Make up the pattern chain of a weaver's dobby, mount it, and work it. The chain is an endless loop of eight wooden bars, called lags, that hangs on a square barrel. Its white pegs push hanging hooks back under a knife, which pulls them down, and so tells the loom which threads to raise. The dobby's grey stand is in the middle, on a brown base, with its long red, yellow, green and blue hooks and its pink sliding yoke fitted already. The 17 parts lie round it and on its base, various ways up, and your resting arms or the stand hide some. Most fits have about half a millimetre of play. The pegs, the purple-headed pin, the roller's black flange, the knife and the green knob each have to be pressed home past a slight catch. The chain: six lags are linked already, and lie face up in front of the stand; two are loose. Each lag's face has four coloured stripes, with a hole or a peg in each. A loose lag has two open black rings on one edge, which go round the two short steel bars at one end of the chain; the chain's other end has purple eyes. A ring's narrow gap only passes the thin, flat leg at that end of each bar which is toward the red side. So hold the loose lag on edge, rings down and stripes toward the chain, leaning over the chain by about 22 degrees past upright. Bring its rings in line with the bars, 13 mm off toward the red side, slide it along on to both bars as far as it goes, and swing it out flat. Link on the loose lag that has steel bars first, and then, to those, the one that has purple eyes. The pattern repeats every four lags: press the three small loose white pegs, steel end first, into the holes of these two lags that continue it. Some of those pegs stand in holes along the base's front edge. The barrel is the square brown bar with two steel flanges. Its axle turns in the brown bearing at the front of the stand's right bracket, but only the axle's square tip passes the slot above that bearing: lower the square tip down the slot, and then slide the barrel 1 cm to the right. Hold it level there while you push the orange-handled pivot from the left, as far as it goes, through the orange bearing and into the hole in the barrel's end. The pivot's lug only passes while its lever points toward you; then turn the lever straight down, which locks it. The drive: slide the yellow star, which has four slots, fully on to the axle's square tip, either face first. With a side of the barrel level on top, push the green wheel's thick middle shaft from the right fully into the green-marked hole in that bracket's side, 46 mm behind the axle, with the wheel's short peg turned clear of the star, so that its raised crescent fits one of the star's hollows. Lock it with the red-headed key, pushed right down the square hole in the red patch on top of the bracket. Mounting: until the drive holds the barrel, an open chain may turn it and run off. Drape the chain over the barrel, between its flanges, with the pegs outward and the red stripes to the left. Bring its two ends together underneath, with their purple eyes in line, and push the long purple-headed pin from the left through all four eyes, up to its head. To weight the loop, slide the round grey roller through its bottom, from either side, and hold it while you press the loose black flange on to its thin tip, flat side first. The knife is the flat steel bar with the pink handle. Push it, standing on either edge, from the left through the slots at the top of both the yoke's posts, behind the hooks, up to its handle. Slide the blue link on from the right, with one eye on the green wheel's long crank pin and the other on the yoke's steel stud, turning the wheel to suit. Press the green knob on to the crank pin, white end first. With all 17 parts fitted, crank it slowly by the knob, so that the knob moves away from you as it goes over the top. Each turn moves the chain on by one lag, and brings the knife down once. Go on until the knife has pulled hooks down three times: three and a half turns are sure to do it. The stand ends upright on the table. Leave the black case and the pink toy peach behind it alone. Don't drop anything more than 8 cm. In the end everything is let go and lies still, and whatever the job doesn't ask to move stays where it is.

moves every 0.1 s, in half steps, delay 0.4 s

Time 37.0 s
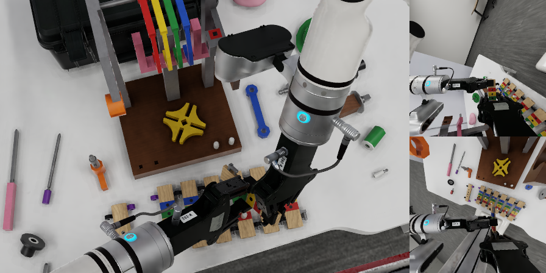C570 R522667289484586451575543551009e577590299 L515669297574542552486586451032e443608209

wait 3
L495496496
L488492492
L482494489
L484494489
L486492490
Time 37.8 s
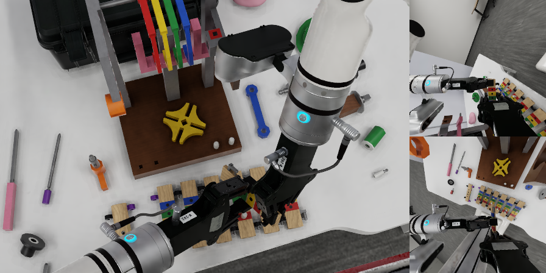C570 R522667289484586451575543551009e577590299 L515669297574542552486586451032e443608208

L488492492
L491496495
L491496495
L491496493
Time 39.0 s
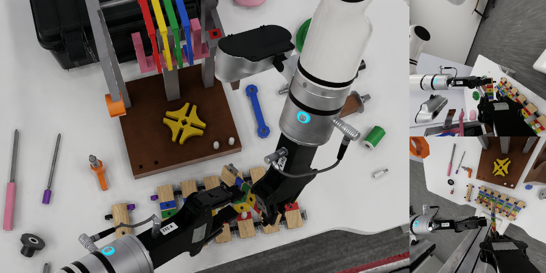C570 R522667289484586451575543551009e577590299 L509666293574542552486586451032e440606204

L493498496
L493498496
L493496496
L493496496
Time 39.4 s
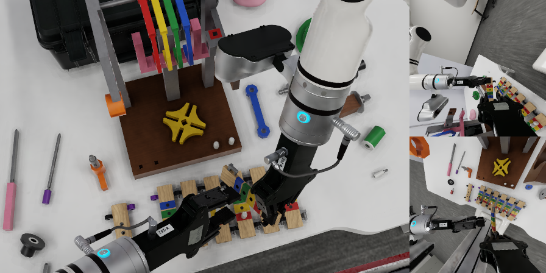C570 R522667289484586451575543551009e577590299 L508666293574542552486586451032e439605203

L492496498
L495498496
L497498497
hold
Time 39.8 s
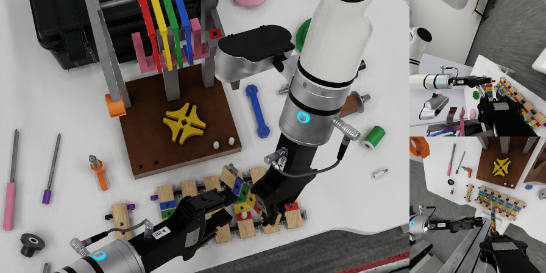C570 R522667289484586451575543551009e577590299 L508665292574542552486586451032e438605202

hold
hold
hold
hold
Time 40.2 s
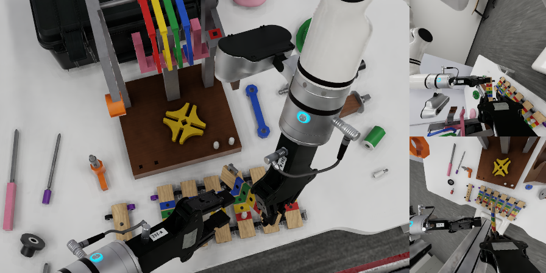C570 R522667289484586451575543551009e577591299 L507665292574542552486586451032e438604202

hold
R510506501507504491492 L495508503490498499526
R520514504513508485492 L492518506479494500526
R520514504512506487492 L492518508483496501517
R522514504513506485492 L492516506485498502500
R526516505513508483492 L490522506479494500500
R527518506516508482492 L489524509477494502500
R518512503510506488492 L494516507487498503500
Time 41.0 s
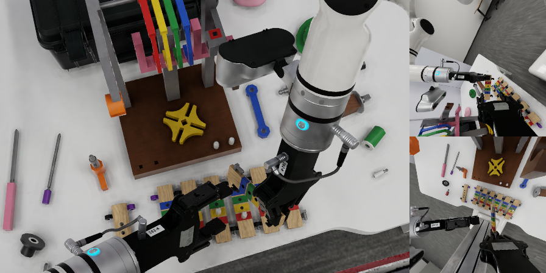C570 R523668289488589456579535550009e578591298 L506667292573546550488581442056e435603204

R516510500509504490492 L492516506489498503500
R522514504513508485492 L491522504479494500500
R526518503516508482492e495496503 L489524509477494502500
R514512502510504488492e498494506 L492516506487498503500
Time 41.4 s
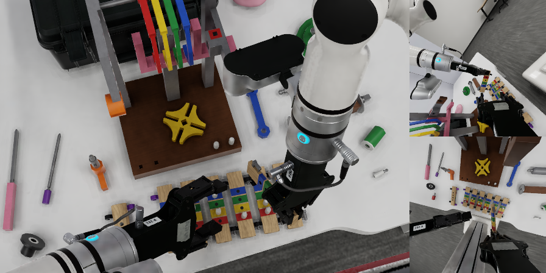C570 R528671290497594465585521548009e579592297 L504670293571553546491572431057e432602210

R509514507513504491492 L492516506487496503500
R510522507518508486492 L490522506479494500500
R510526501519508485492 L489524509479494502500
R508526500516508486492 L490524507477492502500
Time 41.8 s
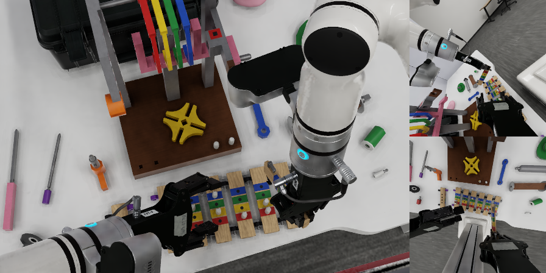C570 R533674290505596472589508545009e578593297 L503673294570559541494562422057e429600216

R506526502518508486492 L490524507477494502500
R508528502521508485492e472500496 L488524507479494502500
R502518501512504493492e480492505 L495514505487496503500
R501516504512504493492 L499514502487494503500
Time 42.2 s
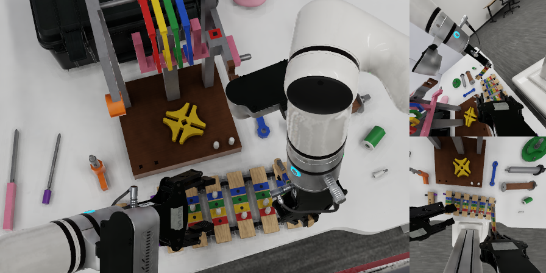C570 R535678291513598483592495539009e575594296 L501677295568564536499549413057e428599223

R508522508518508488492 L497520503481492503500e509500526
R508528502518506486492 L492524506478492504500
R502516501511504491492 L498514506487496503500
R500516500510504493492e469492498 L499516504486494504500
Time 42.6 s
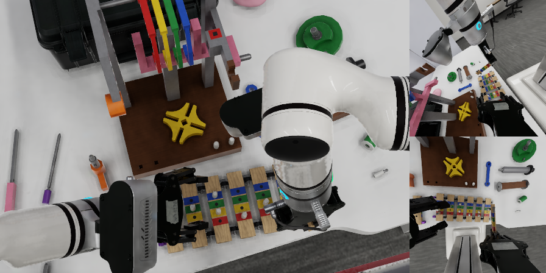C570 R536683291520598493593483533009e571594294 L499681296566569530503537407057e428597229

R503522503513506491492e466492495 L501524498478490504500
R503522503513504491492 L500524500480490505500
R499520502507502496492 L500522500482490505500
R498518501504500499492 L501522498482492505500
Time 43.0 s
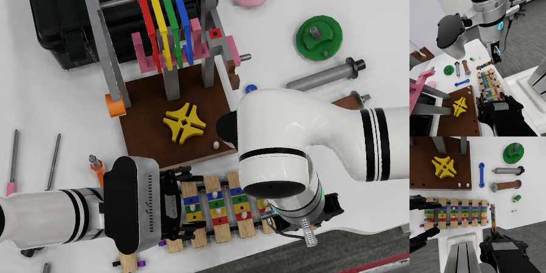C570 R538687291528596502593473526009e566595291 L498685297563574524508525403057e429597235

R499518502 L502520501484494504500
R500516500e485490502 L502518501487494503500
R500514500e484486506 L502516499491496502500
R498510506 L502514499495498503500
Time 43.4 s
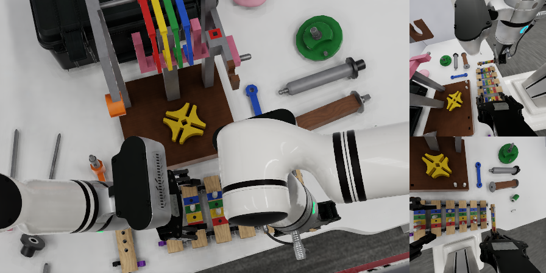C570 R539691292532594507592467521009e561595290 L498689297559579518516511402057e431596240

R500510506 L502514499496498501500
R499510502 L502514499
R499510502 L502512501496498501500
R499508502e487492501 L504508501
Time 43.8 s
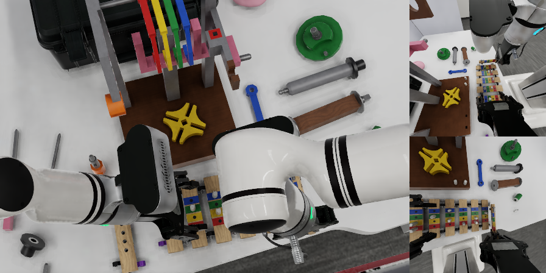C570 R539695291532594508592467521009e559594290 L498692297557581514520503402057e434596244

R500508500e487490503 L504508501
R499504504 L502508499
R500502506 L502506501
R499502504 L502506501
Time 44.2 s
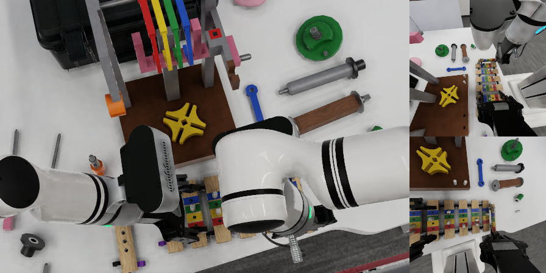C570 R539696292533594508592467521009e558594289 L497695297556582513521501402057e436597245

R499502504 L502508501
L502506501
L502506501
L504506501
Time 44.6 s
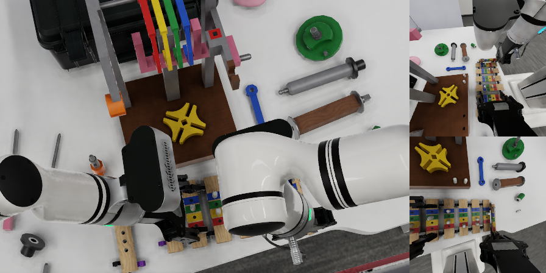C570 R539697291533594508592467521009e557593290 L498696297556582512521501402057e437598246

Re491492502 L504506499
Re491492502 L502504501
L502506501
L502506501
